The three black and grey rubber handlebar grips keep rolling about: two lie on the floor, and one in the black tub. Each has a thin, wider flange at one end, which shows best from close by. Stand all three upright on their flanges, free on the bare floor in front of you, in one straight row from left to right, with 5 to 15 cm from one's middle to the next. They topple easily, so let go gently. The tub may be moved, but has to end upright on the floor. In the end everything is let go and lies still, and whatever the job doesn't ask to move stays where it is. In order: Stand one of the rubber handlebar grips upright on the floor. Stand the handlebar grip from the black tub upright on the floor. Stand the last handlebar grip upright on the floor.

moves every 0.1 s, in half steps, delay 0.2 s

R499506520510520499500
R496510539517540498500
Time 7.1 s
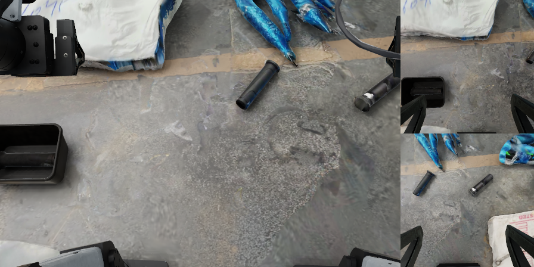C566 R565593317494589546600507498098 L436596325505588546600496495098

R470532556524552499500
R448540568531560501500
R424560571531560504500
R413568574532562505500
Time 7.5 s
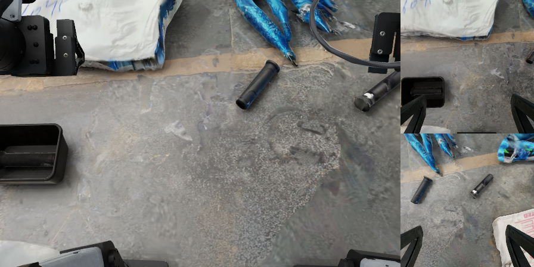C566 R560599321501588548599506487098 L436596325505588546600496495098

R404580573530560505500
R401592573525560506500
R402600570520558503493
R402600565518556502493
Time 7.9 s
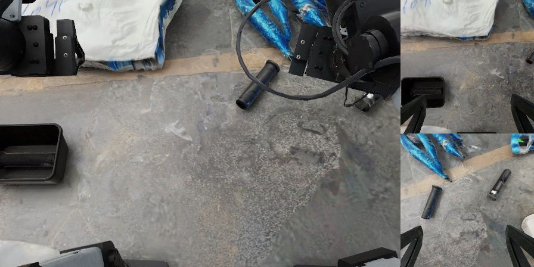C566 R541614328510585552595508469098 L436596325505588546600496495098

R405596559517550501489
R408590554517544498492
R421564550516536496489
R432550544514528495493
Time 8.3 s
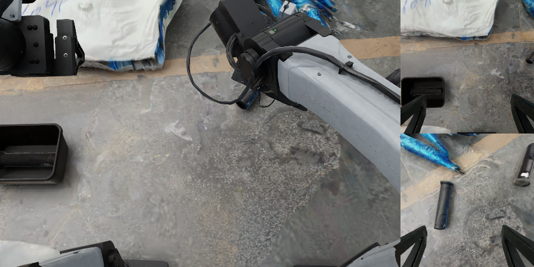C566 R522635336522585548587505451087 L436596325505588546600496495098

R455530534510518496489
R472520523506510495492
R490506512504506493500
R498498507504504493500
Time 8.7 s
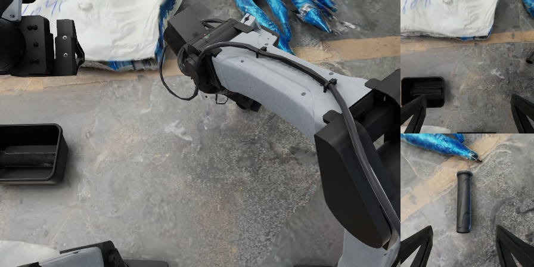C566 R510645342527584548582506442073 L436596325505588546600496495098

R503496503504504493500
R507498502503502492500
R507498502503502492500
R506498500503502492500
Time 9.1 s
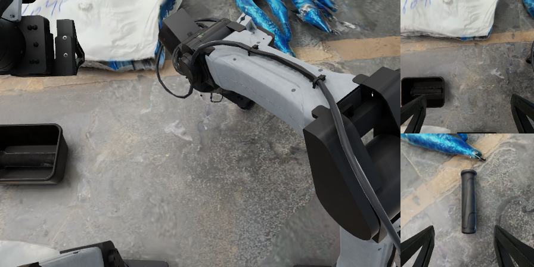C566 R508646343527583548581507441071 L436596325505588546600496495098

R504498502502502493500
hold
hold
R503500497
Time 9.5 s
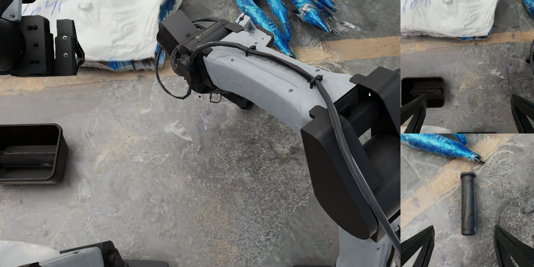C566 R509645343529582549580506441071 L436596325505588546600496495098

hold
hold
hold
hold
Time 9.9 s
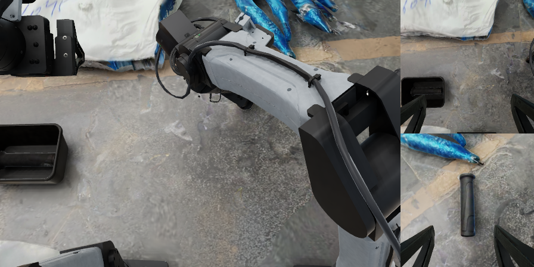C566 R509645344531582549580506440071 L436596325505588546600496495098

hold
R495522521507496504500
R490542539512494510500
R503578544510494507500
R514602541506494503500
R527598532500496500500
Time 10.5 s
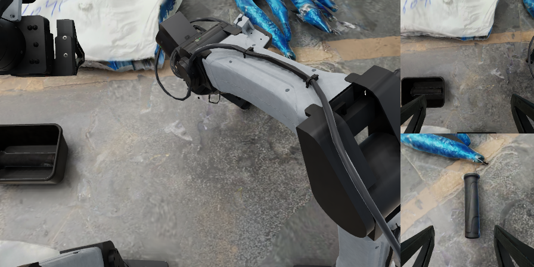C566 R508648345528581552581509442071 L436596325505588546600496495098

R528582524497498500500
R519550515497498500482
R514532506496498501482
R511522500496498501490
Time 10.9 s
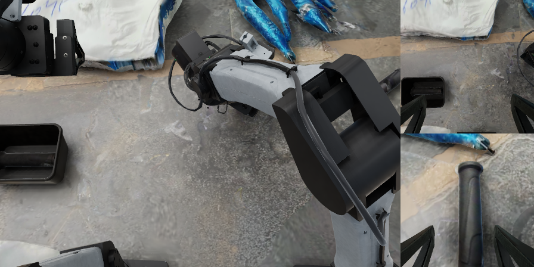C566 R512663348530581551581506442066 L436596325505588546600496495098

R511518498
R510516496
R510516496
R510516496
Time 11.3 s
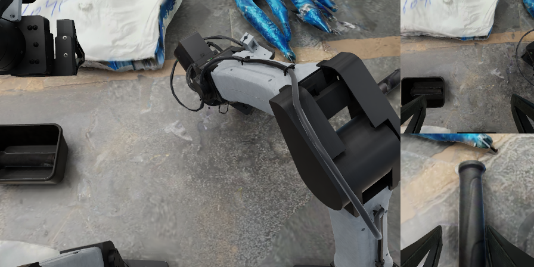C566 R512664349530581551581506442052 L436596325505588546600496495098

R507514499
R503508500
R497504500
hold
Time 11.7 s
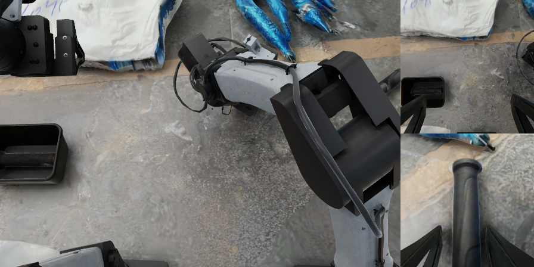C566 R514666349531581550581505442052 L436596325505588546600496495098

hold
hold
hold
R500500500500500500463
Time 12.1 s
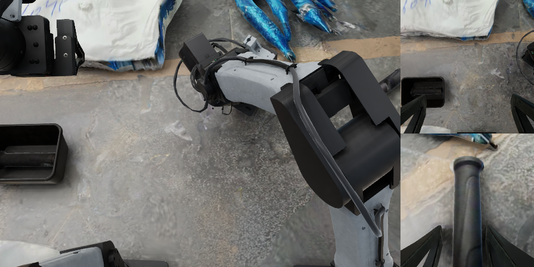C566 R513666349530582549582505442052 L436596325505588546600496495098

R500498500500502500463
R500498500500500500481
R500498500500500500485
R500498500500500500485
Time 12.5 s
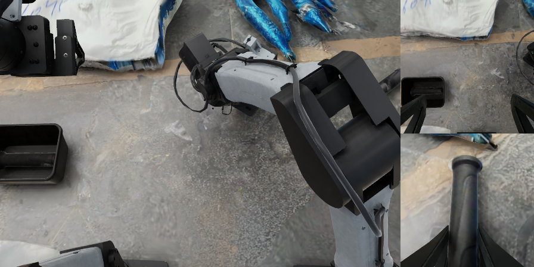C566 R514666349530582549582505442031 L436596325505588546600496495098

R500500500500500500485
R502484482493504496490
R504468466485506492490
R477440458479508501490
R449416460477510513490
R426416462468516539490
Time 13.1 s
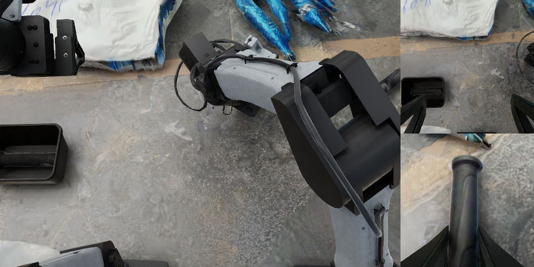C566 R514665347532583545581501441031 L436596325505588546600496495098

R425430458454524559490
R439448458445530568490
R448458459441532569490
R452460463441534569490
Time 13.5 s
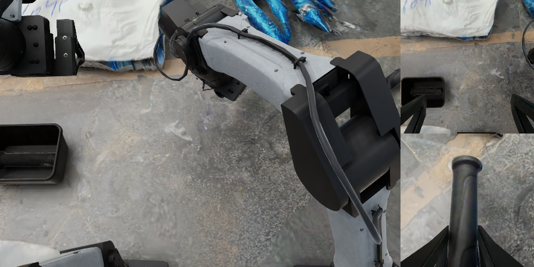C566 R502650347515593534576512436031 L436596325505588546600496495098

R445454464443532570490
R437448471445532570490
R433444475447532572490
R430442484449530575490
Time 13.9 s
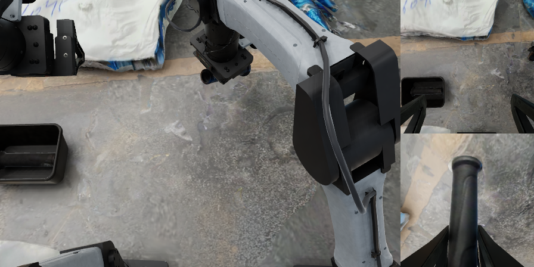C566 R497644347485598511559518422031 L436596325505588546600496495098

R430442489449530578490
R425448499454528579490
R422452507458526581490
R433476508461522575490
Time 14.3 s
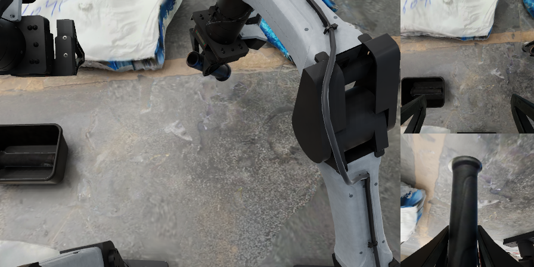C566 R490638349453588496540518410031 L436596325505588546600496495098

R443494509464520572490
R469516502466518560490
R483522499469516549490
R493512498476512533490
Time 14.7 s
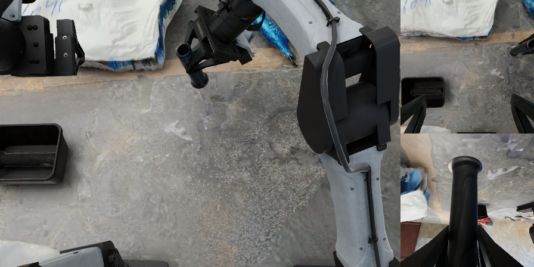C566 R484639349427568489524509403031 L436596325505588546600496495098

R497504497482508522490
R494494497490504515490
R495490494493502512490
R493488496494502511490
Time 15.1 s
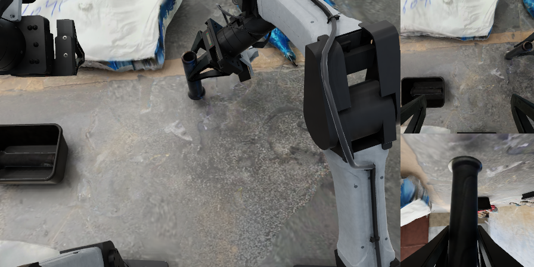C566 R484645349419557487517501401031 L436596325505588546600496495098

R494488497494502511490
R494486497493502510490
R494484497493502510490
R496486496494502508490
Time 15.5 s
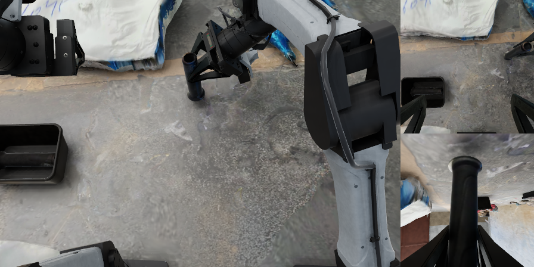C566 R484645349418556487516500401031 L436596325505588546600496495098

R497490497497500506490
R500494497
hold
hold
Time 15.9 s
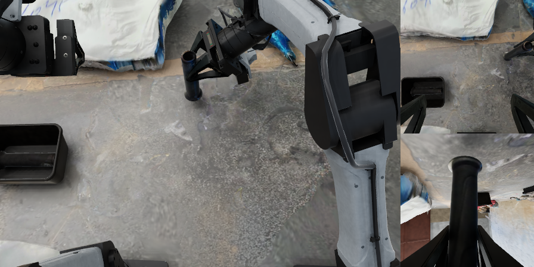C566 R483644349416553486516499401031 L436596325505588546600496495098

hold
hold
R498516507506500500490
R497534514514500503490
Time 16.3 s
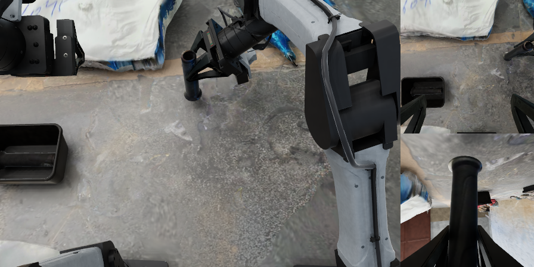C566 R484644349416552486516498401031 L436596325505588546600496495098

R498546510513500502490
R500548506510500502490
R498532507508500500490
R500526506504500499490
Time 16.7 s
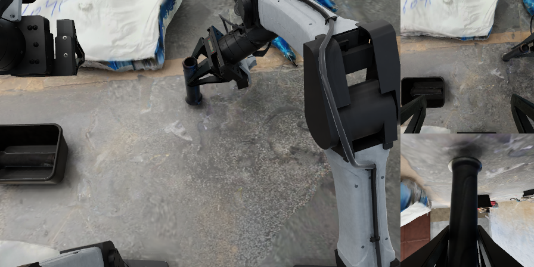C566 R484649348416552486516499401031 L436596325505588546600496495098

R500516506
R500516503
R498516504
R498516504
R498516504503500497507
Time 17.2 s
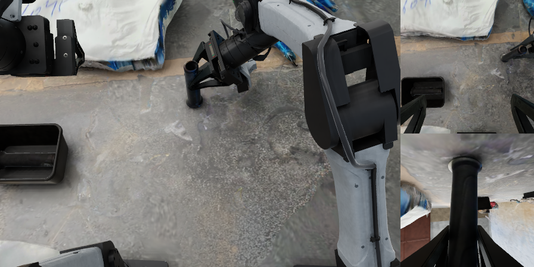C566 R484651348416552486516499401031 L436596325505588546600496495098

R498516504
R498516504503500497514
R498514504
R500514503
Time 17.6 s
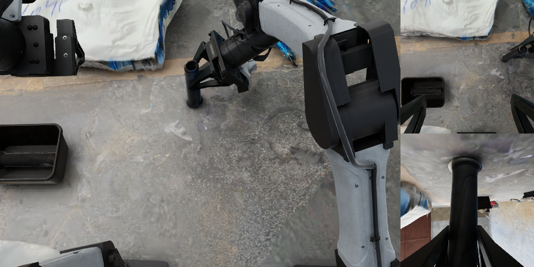C566 R484651348415551487515499401033 L436596325505588546600496495098

R503508500502500496491
R503502497500500497495
hold
R500496497499500499506
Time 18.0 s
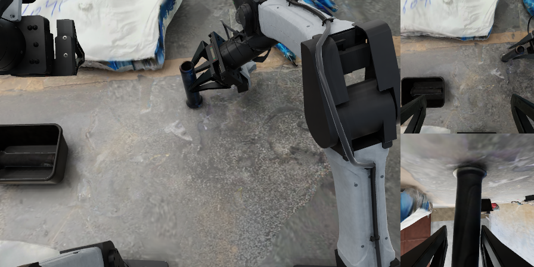C566 R484653349416552488515501401039 L436596325505588546600496495098

R500496497499500499505
R500496500500500500508
R500494500500500500505
R500494500500500500510
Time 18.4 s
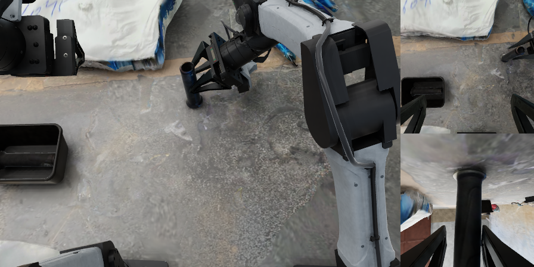C566 R484653349416553488515501401044 L436596325505588546600496495098

R500496500500500500508
R500496500500500500519
R500496500500500500515
R500496500500500500508
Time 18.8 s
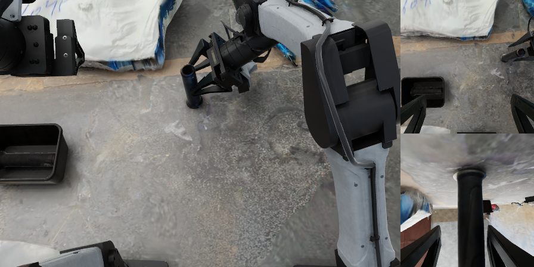C566 R484653349416553488515501401059 L436596325505588546600496495098

R500496500
R499496501
R499496501
R500496503
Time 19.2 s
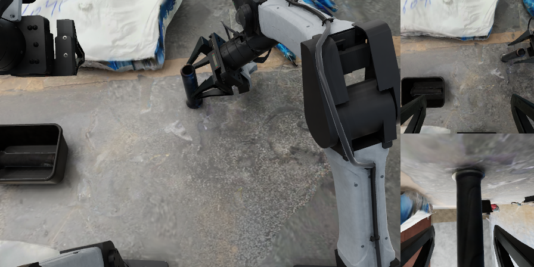C566 R484653348416553488515501401070 L436596325505588546600496495098

R500496503
R500496503
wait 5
R521480494494498500500 L486506502503484500500
R543460490492498500500 L471512508504466499500
R580436510494512500500 L455526501506446497500
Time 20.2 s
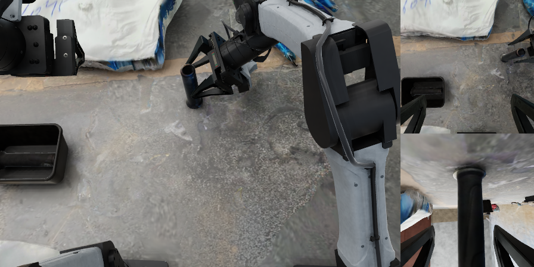C566 R484652349416553487515501401070 L436596325505588546600496496098

R615424532497530500500 L443534498507432496500
R622420536501538501500 L432544489507422496500
R612418532506540503500 L425550488509416495500
R576440511504528502500 L424556486507412496500
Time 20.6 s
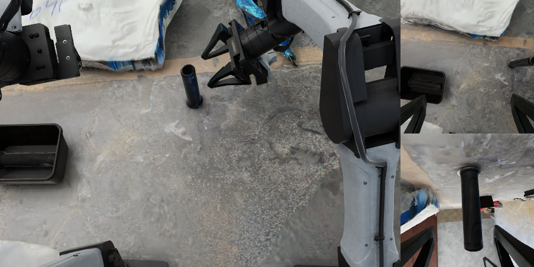C566 R497645352416554494506498400070 L432603324497589545598495517098

R548464502501520501500 L424558486507412496500
R520484498501510501500 L427558486507412496500
R507494496 L427560483509412497500
R503494497 L428560482507412499491
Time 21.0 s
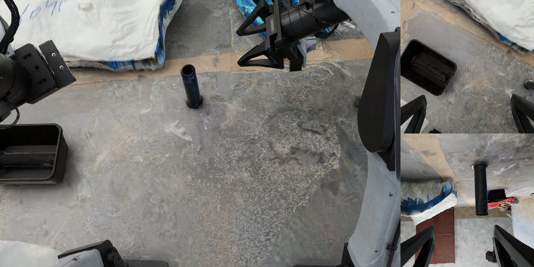C566 R510636355416553508491501400070 L424613322484590540587493550098

R501492499 L430562484506414497491
R501490499 L430566484504414499486
R503490497 L431576482501414499491
R501490499 L440578480499418499486
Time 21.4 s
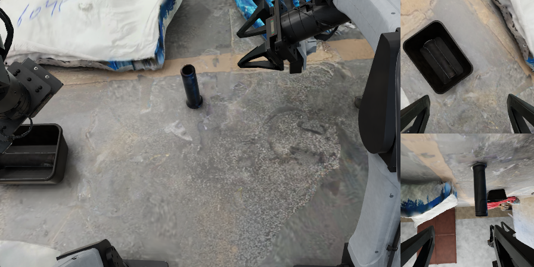C566 R510637355416553508490500401070 L414625319470591529556491583088

R501492499 L444574478499422499491
R501496501 L454564480496436498486
L464556482494446500490
L478542482492464500486
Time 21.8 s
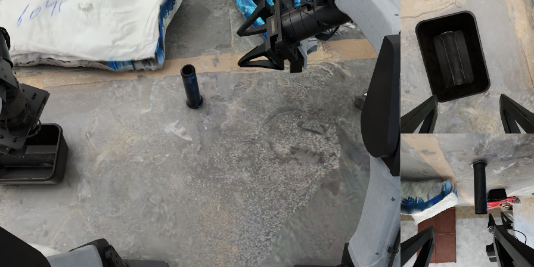C566 R510635354416553510489501401070 L406638317465593515522493597070

L486532483490478501491
L491520481491486503495
L491512481491490503500
L492508483491492503500
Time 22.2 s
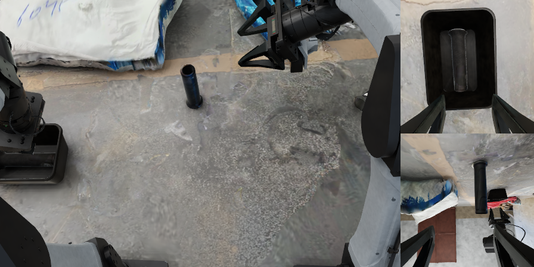C566 R510635355416553510489501401070 L404644316465593508506494600055

L492508483491494503500
L492508483491494503500
L492506483491494503500
L495506483493494501500
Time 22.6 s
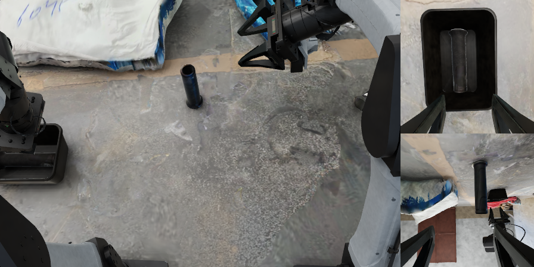C566 R510635355416553510489501401070 L404645316464593508505494600055

L498506486494496500500
L500504489
L502502493
L502500496
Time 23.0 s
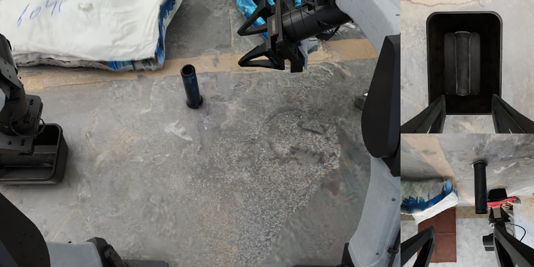C566 R510635355416553510489501401070 L403645315463593505502496600055

hold
hold
hold
hold
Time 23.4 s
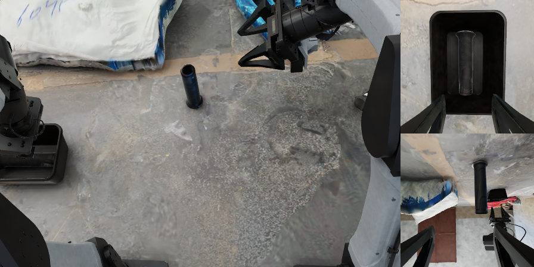C566 R510635355416553510489501401070 L403645314464593504502497600055

L487524521508504503495
L473548539518506508495
L471584536515506508500
L472602532514506506500
L479594522508506503500
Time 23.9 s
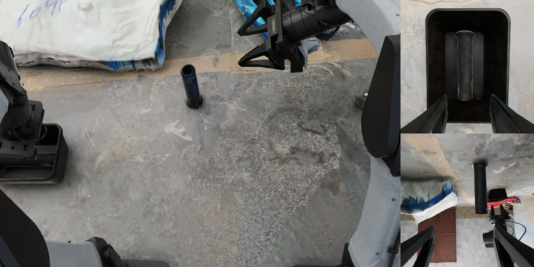C566 R510635355416553510489501401070 L401651314463593504502496600050

L487578515506504500500
L493546512504504502500
L498526510503504500500
L504518504
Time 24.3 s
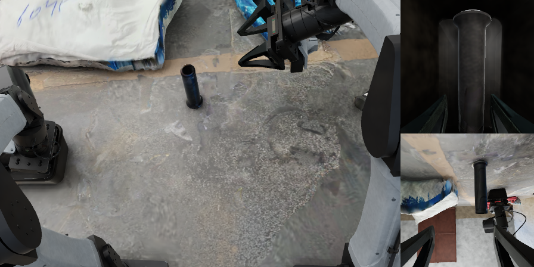C566 R510635355416553510489501401070 L400667313463593502502498600050

L506516500
L507514499499504496500
L509514497497504494500
L509514497497504494500
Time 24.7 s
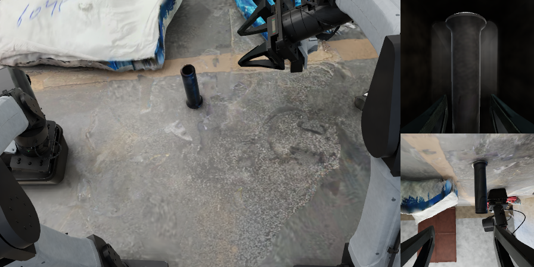C566 R510635355416553510489501401070 L399668314462592504502496600050

L509514497497504494500
L509512497499504496500
L509512497499504496500
L510510496497502494500
L510510496497502494500
